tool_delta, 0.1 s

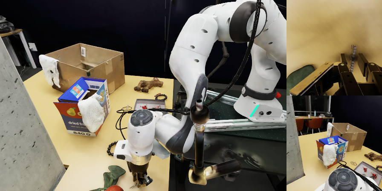R -23 668 342, -5 100 -4, 61 0 -79, 26. Camera 683, 0 57 82, 100 0 0

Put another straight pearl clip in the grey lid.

R500501501499500500499
